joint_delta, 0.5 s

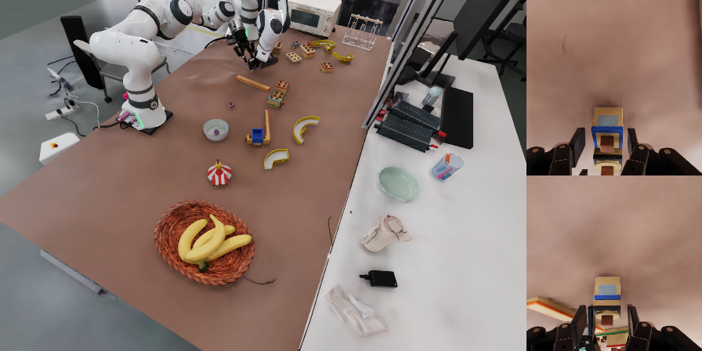R joints 104 79 -41 -40 -1 92 -64, 183 169 55, 63 -34 -70, 47 88 0, 50. L joints -47 27 -8 -121 -10 119 -19, 228 147 32, -45 24 -86, -46 -89 -1, 50. Camera 851 -1151 851, -20 55 -81, 90 43 7

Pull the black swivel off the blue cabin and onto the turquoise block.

R511488499460498525502499 L499509497489496522503500
